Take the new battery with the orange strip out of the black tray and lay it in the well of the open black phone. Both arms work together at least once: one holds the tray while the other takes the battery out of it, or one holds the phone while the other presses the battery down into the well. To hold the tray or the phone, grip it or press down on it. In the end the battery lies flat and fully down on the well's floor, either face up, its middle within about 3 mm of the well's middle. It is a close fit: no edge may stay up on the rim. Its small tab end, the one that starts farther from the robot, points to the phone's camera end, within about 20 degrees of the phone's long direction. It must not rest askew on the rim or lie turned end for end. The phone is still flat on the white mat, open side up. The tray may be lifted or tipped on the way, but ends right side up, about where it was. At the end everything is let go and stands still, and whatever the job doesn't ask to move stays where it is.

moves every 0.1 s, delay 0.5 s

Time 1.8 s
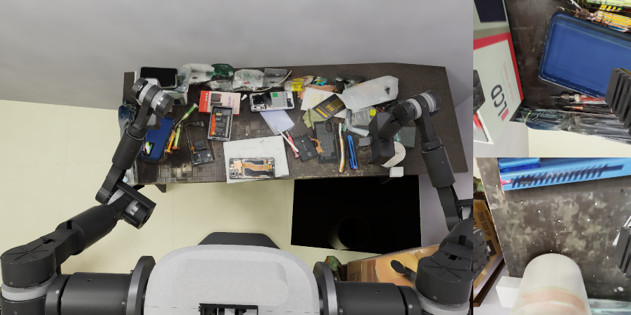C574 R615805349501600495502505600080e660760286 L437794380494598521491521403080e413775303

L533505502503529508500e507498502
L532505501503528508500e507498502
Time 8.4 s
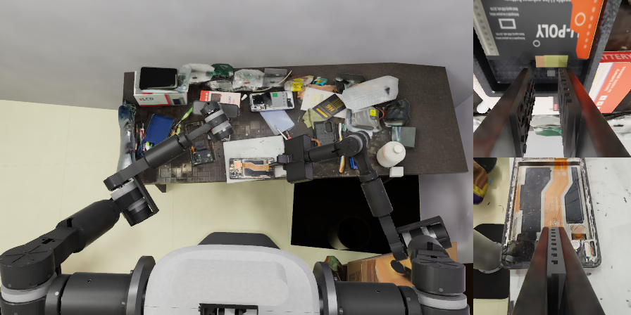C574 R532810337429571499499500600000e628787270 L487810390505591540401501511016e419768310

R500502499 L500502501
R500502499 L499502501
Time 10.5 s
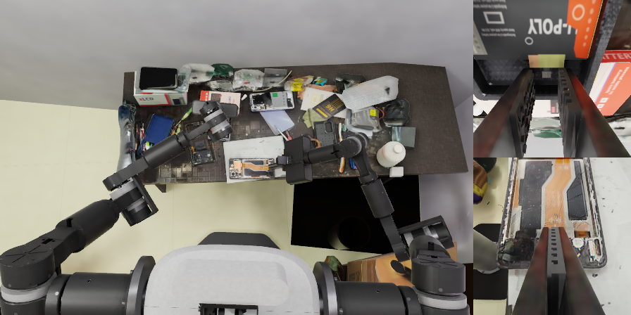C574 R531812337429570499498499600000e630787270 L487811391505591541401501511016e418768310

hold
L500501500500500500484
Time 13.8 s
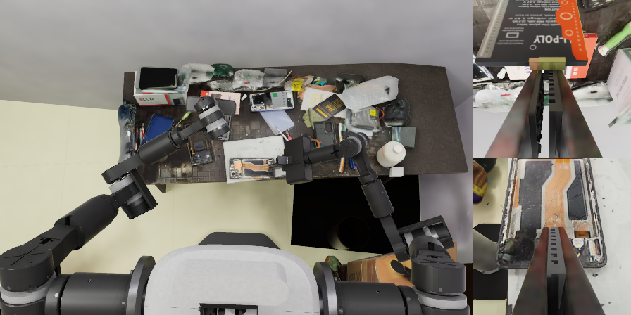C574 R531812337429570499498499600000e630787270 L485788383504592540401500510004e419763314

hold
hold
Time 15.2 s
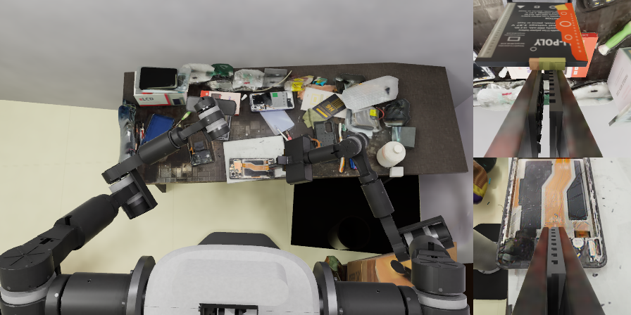C574 R531812337429570499498499600000e630787270 L485788383504592540401500510004e419763314

hold
hold
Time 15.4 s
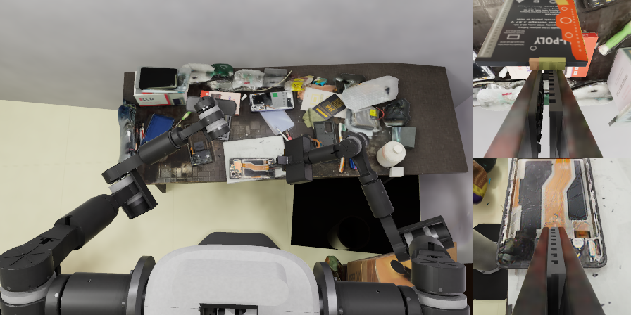C574 R531812337429570499498499600000e630787270 L485788383504592540401500510004e419763314

hold
hold
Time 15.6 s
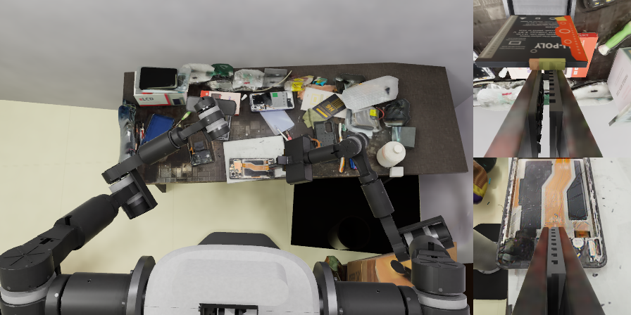C574 R531812337429570499498499600000e630787270 L485788383504592540401500510004e419763314

hold
hold
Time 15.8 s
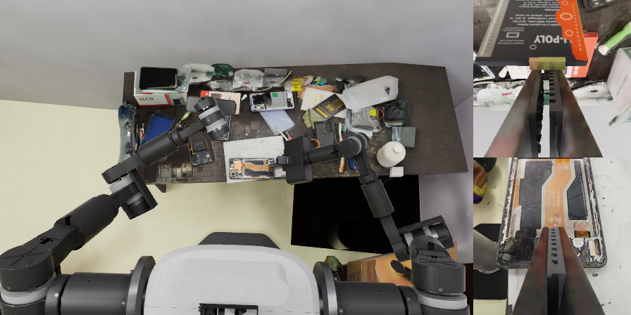C574 R531812337429570499498499600000e630787270 L485788383504592540401500510004e419763314

hold
hold
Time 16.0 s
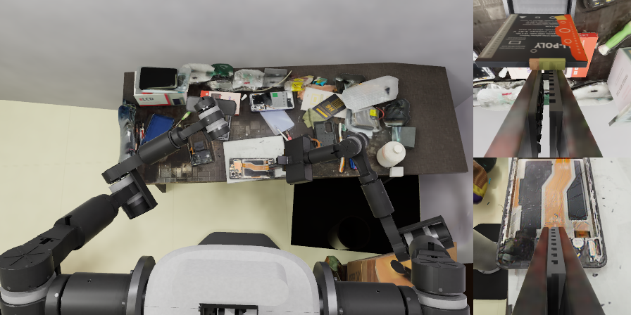C574 R531812337429570499498499600000e630787270 L485788383504592540401500510004e419763314

hold
hold
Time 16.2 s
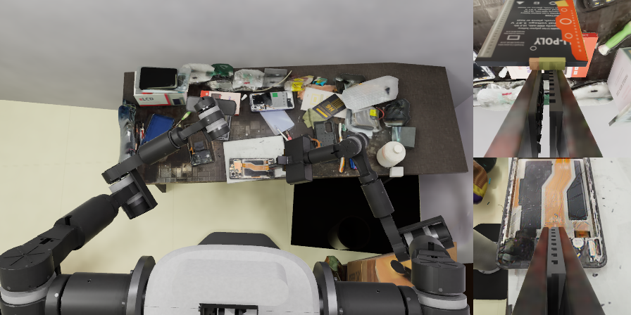C574 R531812337429570499498499600000e630787270 L485788383504592540401500510004e419763314

Le500499500
L502500499499498499496e501499501
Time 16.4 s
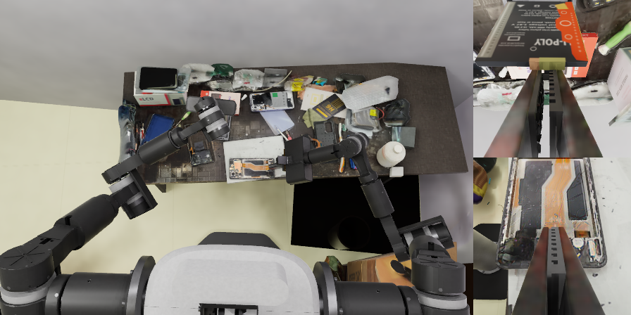C574 R531812337429570499498499600000e630787270 L485788383504592540401500510004e419763314

L504501496498496498496e503499501
L506501494498495498496e503499500
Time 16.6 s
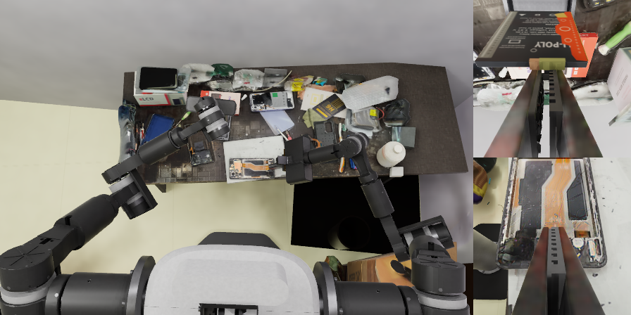C574 R531812337429570499498499600000e630787270 L485788383504592540401500510004e419763314

L508501493498493497496e504498501
L510502491497491496496e505498501
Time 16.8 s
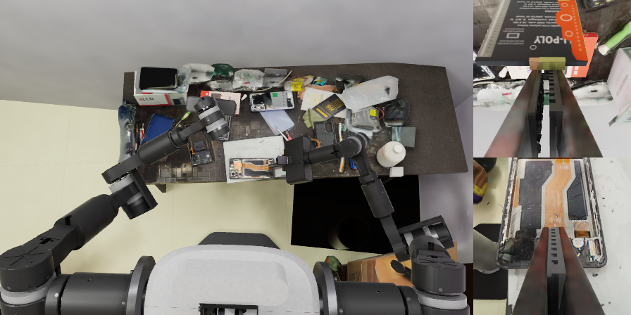C574 R531812337429570499498499600000e630787270 L485788383504592540401500510004e419763314

L511502489497490495496e506498501
L512502488496488495496e506497501
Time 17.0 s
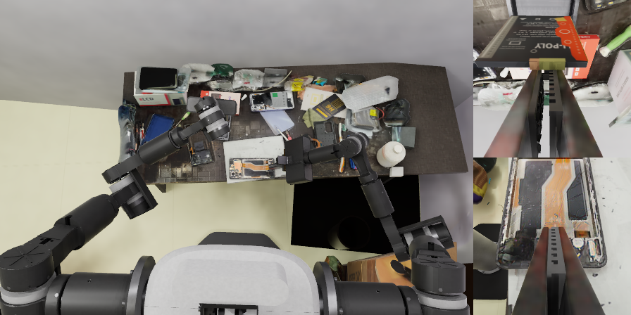C574 R531812337429570499498499600000e630787270 L486788382505592539400502508004e419763314

L513502486495487495496e508496501
L514502486496487495496e509496501
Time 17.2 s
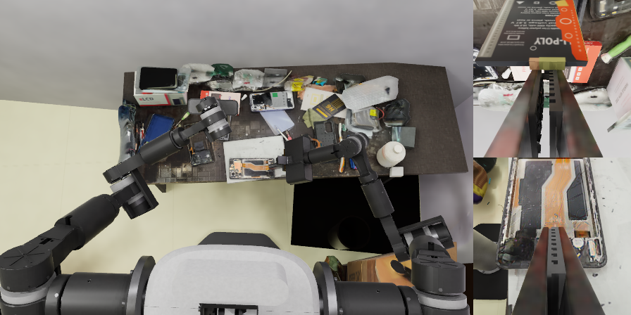C574 R531812337429570499498499600000e630787270 L487788381505592538400504503004e420763314

L514502484495485496496e509496501
L514502483495484496496e510495501
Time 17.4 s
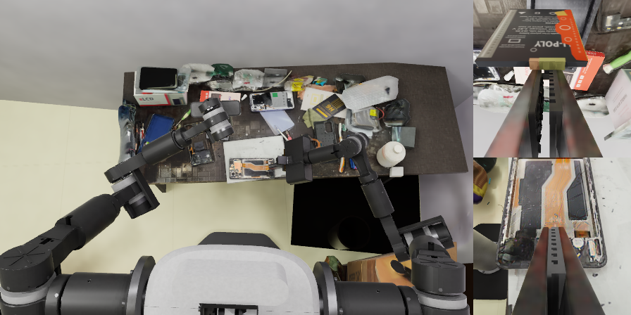C574 R531812337429570499498499600000e630787270 L489789379505593536400507495004e421762314

L516501483495484495496e509495501
L515501481494483496496e510495501
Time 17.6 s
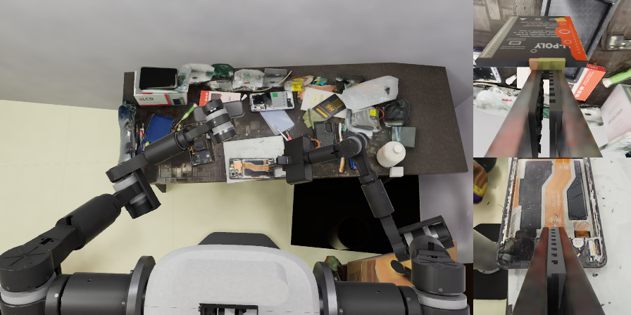C574 R531812337429570499498499600000e630787270 L492789376505594533402511485004e423762314

L514501481495482497496e511495501
L515500481495482497496e510495501
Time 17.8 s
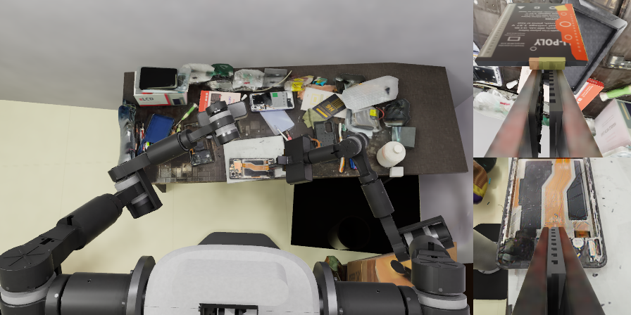C574 R531812337429570499498499600000e630787270 L495790373505595530405514473004e424761315

L514500480495482497496e510495501
L513500480495482498496e510495500
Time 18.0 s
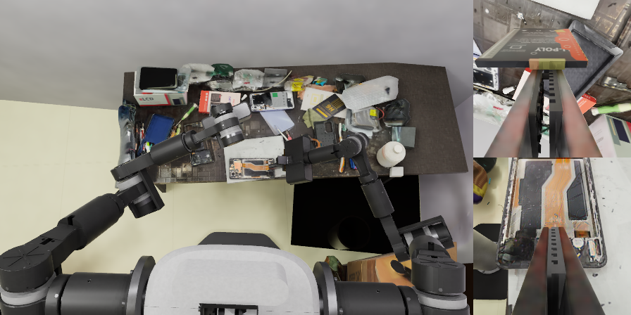C574 R531812337429570499498499600000e630787270 L498790369505596527409516460004e427760315

L512500480495482499496e510495500
L512499481496482499496e510494501
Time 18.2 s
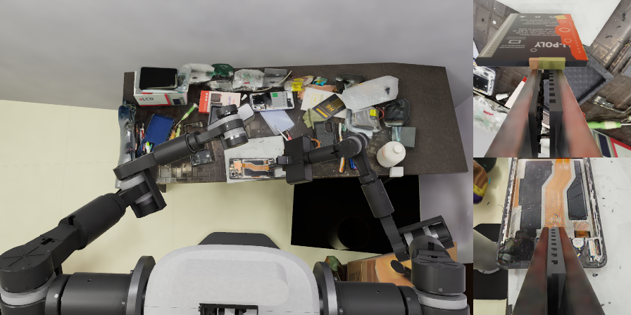C574 R531812337429570499498499600000e630787270 L500791364504597523417516447004e429759315

L511499481496482499496e509495500
L510499482496482500496e510495500
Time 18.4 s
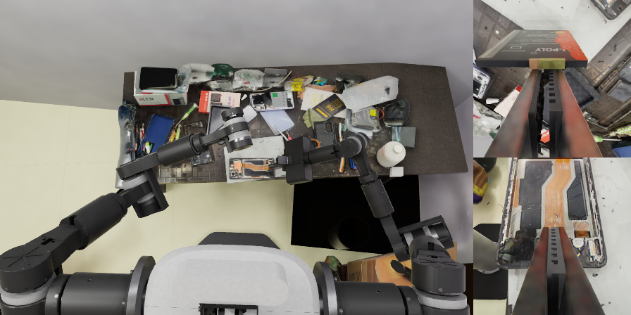C574 R531812337429570499498499600000e630787270 L503791360503598519426515435004e431758315

L509499482496483500496e510494500
L508498483497485501496e509495500
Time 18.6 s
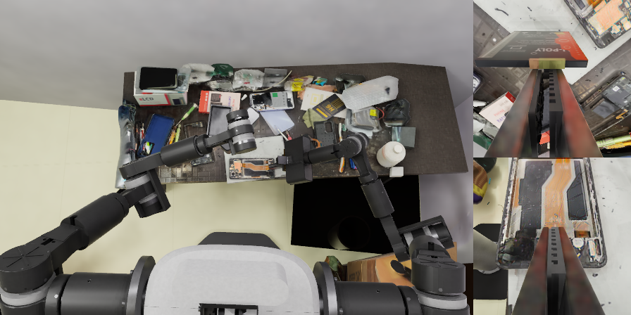C574 R531812337429570499498499600000e630787270 L505791355502599516436513424004e433757315

L507498485497485501496e509495500
L507498486498486501496e508495500
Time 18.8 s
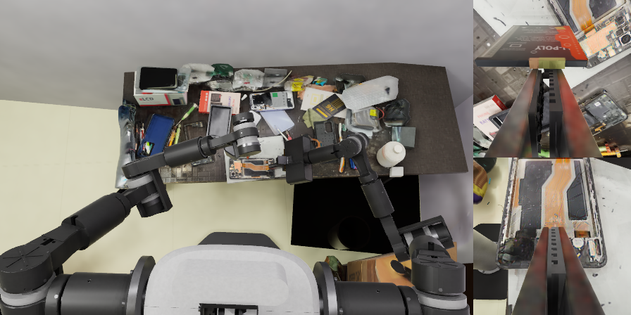C574 R531812337429570499498499600000e630787270 L508791351500599512448511415004e435756315

L505498487498488502496e507495500
L505498488498489501496e506496500
